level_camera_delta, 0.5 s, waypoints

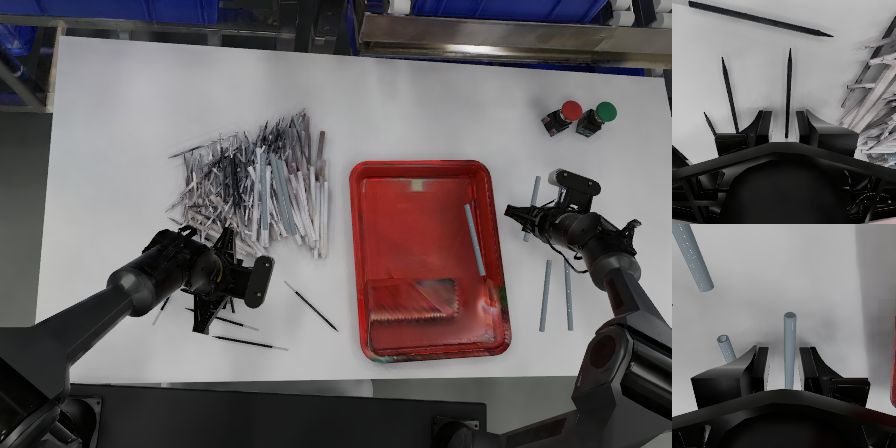R 489 847 213, 11 93 35, -96 0 30, 25. L -62 848 81, 21 98 -6, 24 1 97, 23. Camera 863, 13 97 22, 99 -14 0

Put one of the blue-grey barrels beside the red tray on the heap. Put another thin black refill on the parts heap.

R496508494499499500475 L500507500500500501477
